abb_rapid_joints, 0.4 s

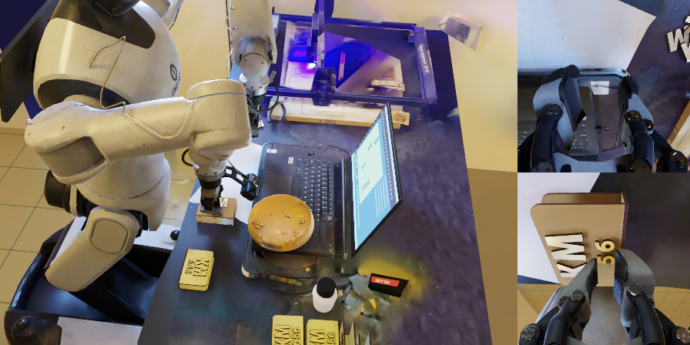R joints 25 -93 -48 -119 118 35 -21, 193 -21 38, -1 2 -100, 1 -100 -2, 16. L joints 130 62 -103 -127 106 -25 15, 254 249 103, -9 1 -100, -2 100 1, 35. Camera 436 -860 1037, -10 70 -70, 99 13 -1
T_ROB_R: MoveAbsJ [25.5,-93.2,-47.6,-118.8,117.8,34.9,-21.3], vmax, fine, tool0;
T_ROB_R: g_MoveTo 15.7;
T_ROB_L: MoveAbsJ [129.8,61.6,-102.9,-127.3,106.4,-24.5,15.4], vmax, fine, tool0;
T_ROB_L: g_MoveTo 35.2;

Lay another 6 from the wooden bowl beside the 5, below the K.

T_ROB_R: MoveAbsJ [26.8,-92.5,-46.6,-119.6,120.8,34.9,-22.5], vmax, fine, tool0;
T_ROB_R: g_MoveTo 29.2;
T_ROB_L: g_MoveTo 34.8;
